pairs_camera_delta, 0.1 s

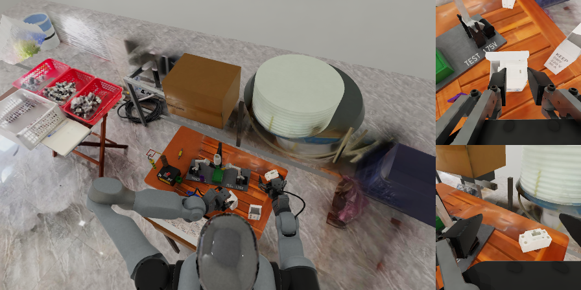R 264 152 1344, -11 -63 77, 99 -12 5, 98. L 68 276 1306, 58 5 81, 60 64 -47, 29. Camera 1338, -2 -57 -82

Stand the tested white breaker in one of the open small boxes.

L: position x=+0 y=+3 z=+4 rotation rx=+0.0 ry=+0.0 rz=+0.1 grip=-29
